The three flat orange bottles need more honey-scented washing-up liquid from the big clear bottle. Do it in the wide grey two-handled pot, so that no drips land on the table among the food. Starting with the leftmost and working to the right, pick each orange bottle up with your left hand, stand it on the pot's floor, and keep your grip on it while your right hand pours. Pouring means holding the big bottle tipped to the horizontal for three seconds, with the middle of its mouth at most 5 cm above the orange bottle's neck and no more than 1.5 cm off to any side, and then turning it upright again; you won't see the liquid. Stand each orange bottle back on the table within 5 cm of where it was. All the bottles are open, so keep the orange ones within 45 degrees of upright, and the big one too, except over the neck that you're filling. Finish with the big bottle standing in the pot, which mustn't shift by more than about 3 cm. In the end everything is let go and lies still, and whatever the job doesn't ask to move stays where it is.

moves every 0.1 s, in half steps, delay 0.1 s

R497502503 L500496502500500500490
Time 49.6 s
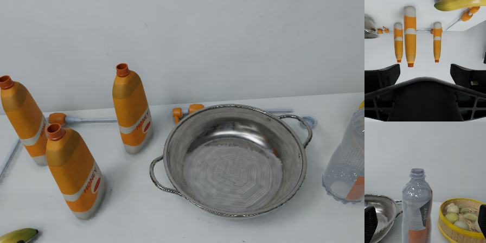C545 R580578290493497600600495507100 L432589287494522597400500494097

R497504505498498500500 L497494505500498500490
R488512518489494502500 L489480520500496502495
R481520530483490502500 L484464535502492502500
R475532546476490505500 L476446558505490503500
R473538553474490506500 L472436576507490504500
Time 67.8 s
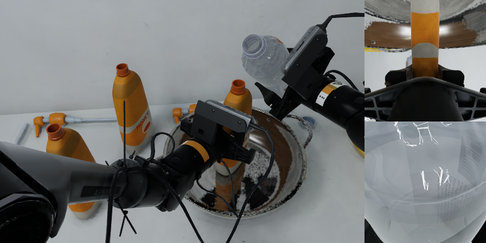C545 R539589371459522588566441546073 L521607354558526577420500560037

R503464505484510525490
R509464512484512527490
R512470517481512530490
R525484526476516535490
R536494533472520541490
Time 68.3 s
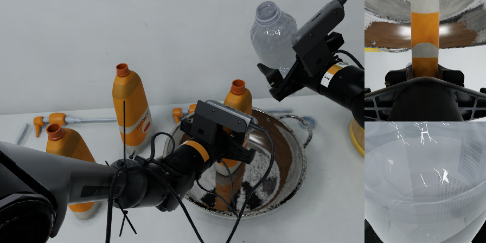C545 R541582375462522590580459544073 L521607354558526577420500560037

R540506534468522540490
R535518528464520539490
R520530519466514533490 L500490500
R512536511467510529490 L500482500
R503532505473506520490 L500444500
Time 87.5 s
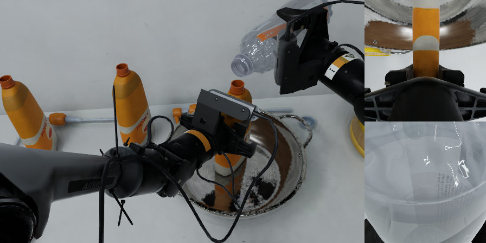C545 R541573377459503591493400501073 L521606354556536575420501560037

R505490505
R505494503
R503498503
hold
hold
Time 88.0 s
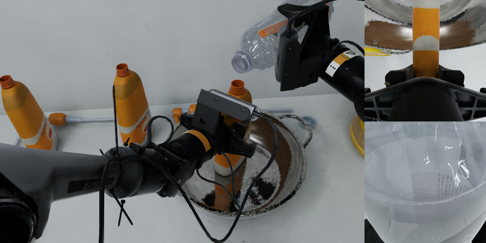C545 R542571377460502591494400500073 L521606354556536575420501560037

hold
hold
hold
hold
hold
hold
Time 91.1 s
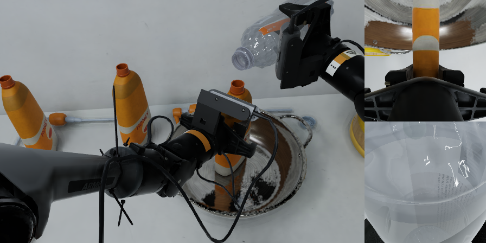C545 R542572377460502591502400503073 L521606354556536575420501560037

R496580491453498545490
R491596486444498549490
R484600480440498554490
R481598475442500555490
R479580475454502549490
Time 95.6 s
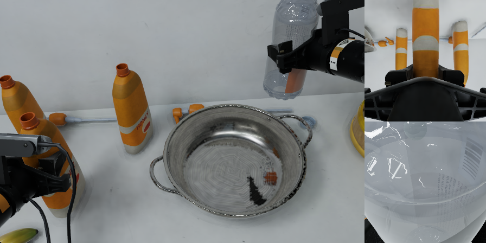C545 R547583380467536587594502535073 L437604332512541590401500513037

L504504519515500499490
L504490517515500497490
L503492513513500499490
L502494511509500498490
L502494511506500499490
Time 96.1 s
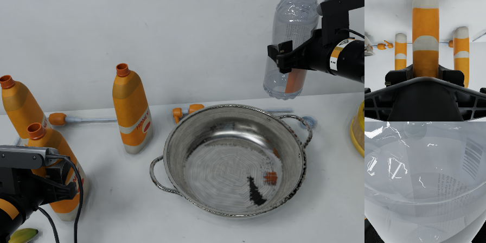C545 R547583380467536587594502535073 L437606333512537592401500513037

L502494509
L502494509
L502494509
L502494509
L502494509
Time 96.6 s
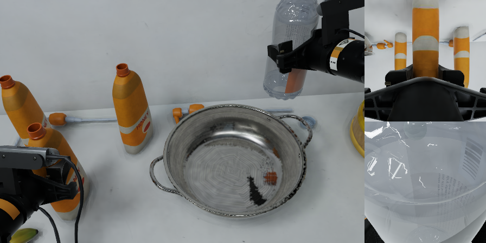C545 R547583380467536587594502535073 L437606334512537592401500513037

L503494507
L501494506
L501494504
L501494504
L501494504
L502494502
L500496502
L500496502
L500496502
L500496502
L500496502
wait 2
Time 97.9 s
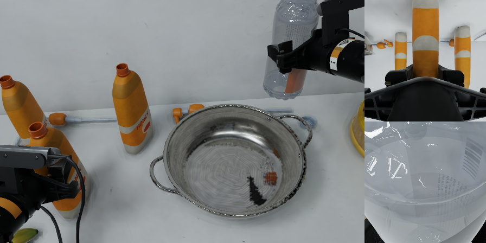C545 R547583380467536587594502535073 L437606334512536593401500513037

L500500500502500498530
L500502500502500500530
L498496498502500500540
L497498493498500500528
L497482479496500499515
L497462469
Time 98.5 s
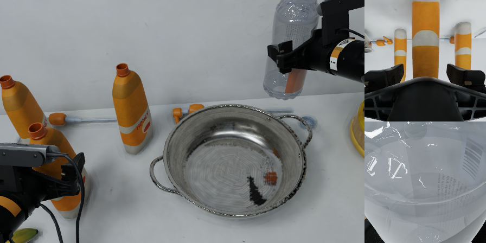C545 R547583380467536587594502535073 L437603335512533594401501513089

L499442451500498500500
L500430438504496501500
L512424431513494499500
L524424430521492497500
L556446443519496496500
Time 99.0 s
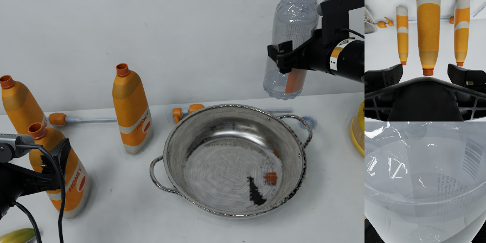C545 R547583380467536587594502535073 L440582325511520597401500511089

L578464456513500499500
L586510491
L588544520493496503500
L572560551491488504500
L558572571487484505500
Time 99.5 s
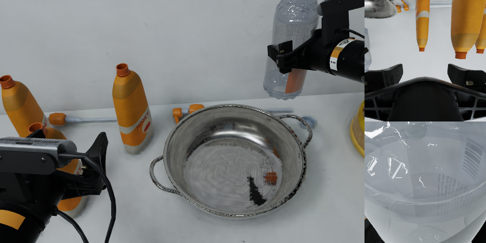C545 R547583380467536587594502535073 L460581325512515598401501512089

L539580581485482505500
L528582584483484502500
L516574573487488503500
L507564561491492502500
L497544540496496501500
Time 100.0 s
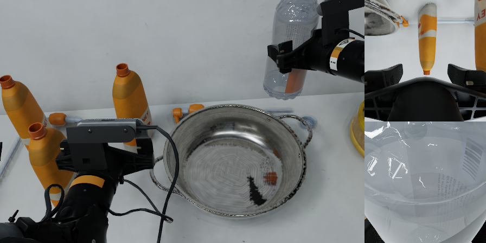C545 R547583380467536587594502535073 L466596341501524597400500502089

L495528523
L498514510
L500510502
L498508500
L498508500
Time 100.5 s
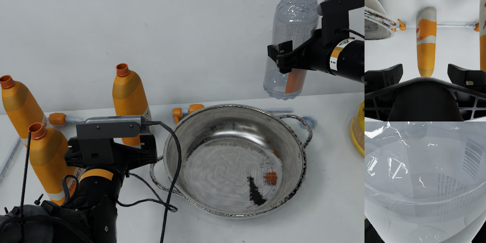C545 R547583380467536587594502535073 L466599345501524597400500501089

L498508500
L498510500
L498508498
L498506498
L498506498
L498504498
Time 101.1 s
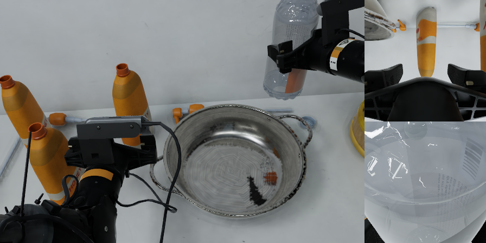C545 R547583380467536587594502535073 L466599345501524597400500501089

L498504498
L498504498
L498504498
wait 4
L499504520
L501510541
L502514574
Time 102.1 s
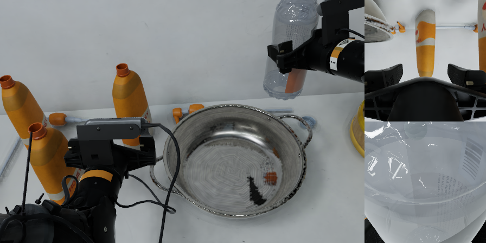C545 R547583380467536587594502535073 L465601347500525597400499500089

L506518598500498498500
L507522606498502498500
L507522604498506500500
L506518583498514500500
L507514567498518500500
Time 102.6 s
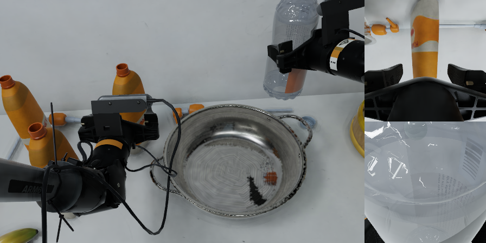C545 R547583380467536587594502535073 L465606367502525597400499502089

L509506541498520498486
L511502525498522498486
L509498512500518498480
L508496508500514500486
L507494506500508500494
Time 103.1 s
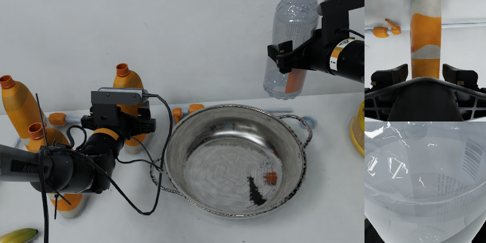C545 R547583380467536587594502535073 L465608372514526596401499515062

L505494505
L503494505
L503494505
L501494504
L502496502
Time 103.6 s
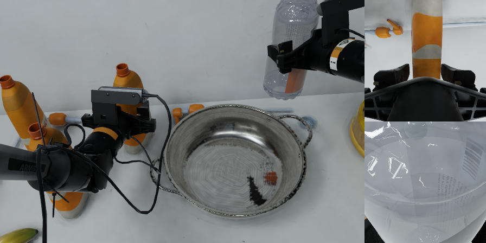C545 R547583380467536587594502535073 L466608372516526595401500516062

hold
hold
hold
L500498500500500500460
L500498500500500500460
L500498500500500500460
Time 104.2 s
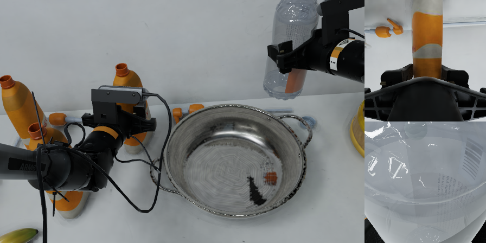C545 R547583380467536587594502535073 L466608372516526595401500516041

L500496500500500500460
L500496500500500500460
L500496500500500500460
L500480500
L500464500
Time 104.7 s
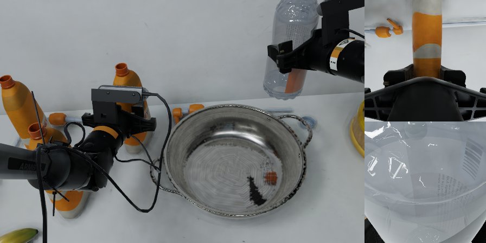C545 R547583380467536587594502535073 L466608372516527595401500516040

L502426498
L504390501
L525362498509506498490
L545352492511512498490
L581376479509520498490
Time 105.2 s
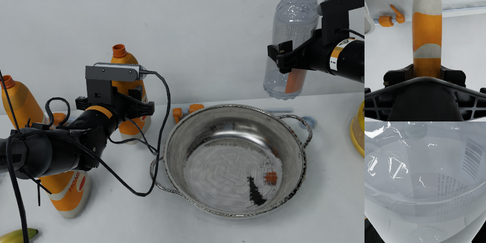C545 R547583380467536587594502535073 L468592371518530594402500519040

L612402466509528498490
L635438457507534497490
L644462455507536497490
R500500500503500497490 L646472453507536497490
R502500502505500495490 L648472454509536496490
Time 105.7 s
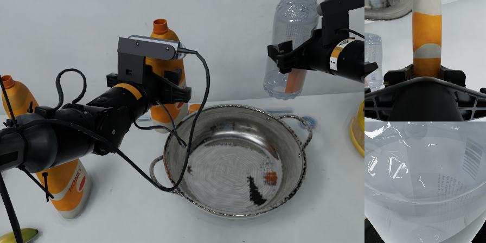C545 R547583380467536587594500535073 L494582363539530587409500541040

R502500500509498490490 L639484458507534495490
R500500500513498487490 L630496460507532495490
R493500494517494481490 L599522469505524497490
R488498491521492478490 L575542478505518495490
R477496483522488474490 L543558491508510494490
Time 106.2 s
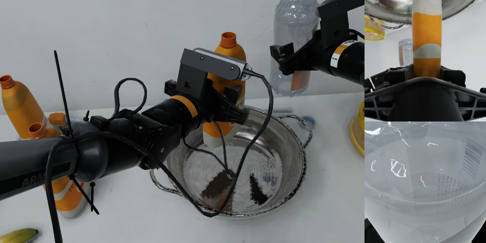C545 R549583380469532590592486537073 L518589355555531577419500558040

R472492479525484473490 L523568497510504492490
R463490471525482473490 L513568499510502494490
R460488468525482473490 L510564500510502494490
R460488468522482476490 L508538502510500494490
R465490472519484478490 L508514502510500492490
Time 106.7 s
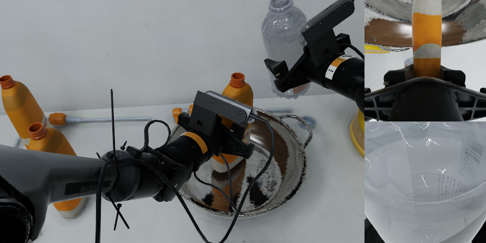C545 R544585376465527590581462544073 L520607354557531576420500560040

R472492477516488485490 L506498501510500494490
R478494481513490489490 L506500499507500495490
R485490486509494496490 L505502497505500495490
R488488489506496499490 L505502497
R492486492 L503502497
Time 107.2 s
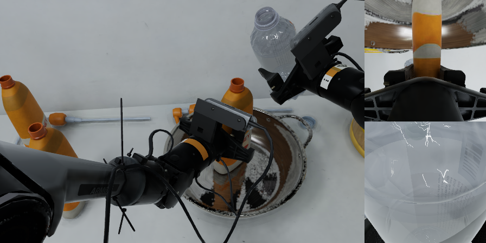C545 R541586374462525589575452546073 L520607355558527577420500560040

R492486492 L503502497
R492486492 L503502497
R492486492 L503502497
R491488494 L503500497
R493492496 L503500497
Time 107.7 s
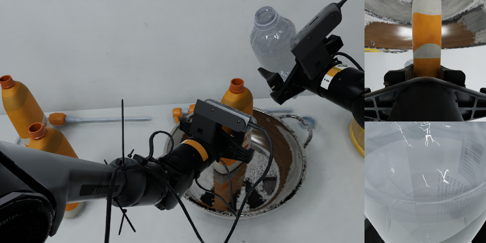C545 R540585373461524589575452546073 L520607354558526577420500560040

R497496497 L503500497
R500500500 L503502497
hold
hold
hold
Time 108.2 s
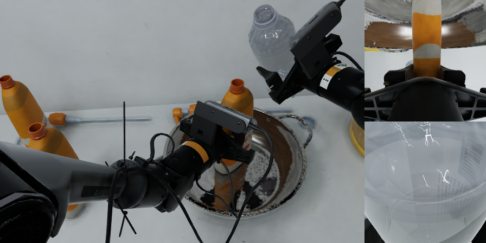C545 R540584373460523589575452546073 L521607354558525577420500560040

hold
R498504500
R497508497501498496490
R493518494504496491490
R489526493505494487490
R489532493507494485490
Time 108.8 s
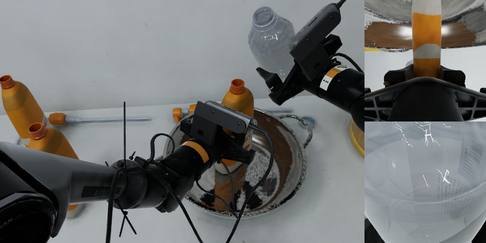C545 R539585372460522589572448546073 L521607354558525577420500560040

R489538495506494485490
R493542496503494486490
R492540498503494486490
R494538499503494486490
R494538499504494484490
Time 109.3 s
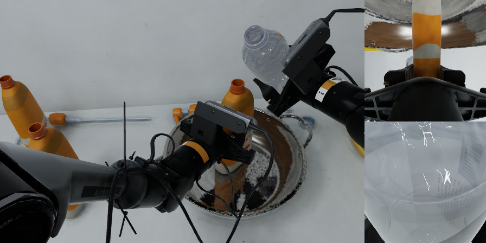C545 R538590371458522588566441546073 L521607354558525577420500560039

R498536500506492483490
R500534500506492481490
R501522504507492477490
R508512508510492474490
R515498514513492468490
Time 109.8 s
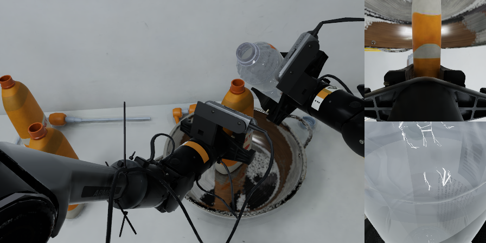C545 R537593371456522587556431546073 L521607354558525577420500560039

R520484519519492461490
R523464524531496452490
R525450526540498443490
R523436524546500443490
R524424522549502446490
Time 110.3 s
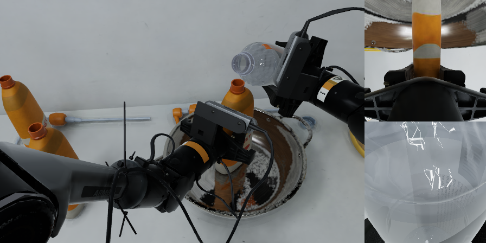C545 R540585375457516589523407528073 L521607354558525577420500560039

R519424517548502451490
R516428512545502455490
R510440509537502463490
R509450506529502472490
R509466506518502484490
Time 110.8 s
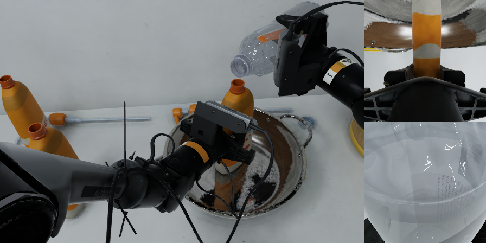C545 R541575377458505591497400504073 L521607354558525577420500560039

R509478506510502492490
R509484506504502499490
R509486504
R509488504
R509488506
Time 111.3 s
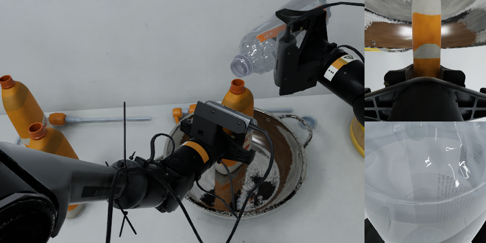C545 R541573377459503591494400500073 L521607354558525577420500560039

R507490504
R505494503
hold
hold
hold
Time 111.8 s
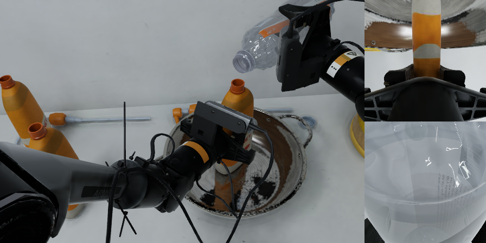C545 R542572377459502591494400500073 L521607354558525577420500560039

hold
hold
hold
hold
hold
hold
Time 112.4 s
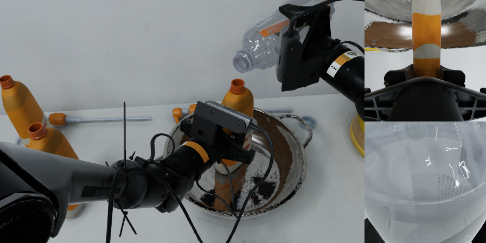C545 R542572377459502591494400500073 L521607354558525577420500560039

hold
hold
hold
hold
hold
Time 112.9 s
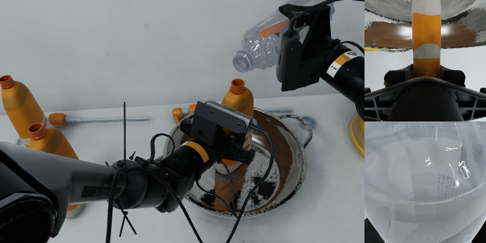C545 R542572377459502591494400500073 L521607354558525577420500560039

hold
hold
hold
hold
hold
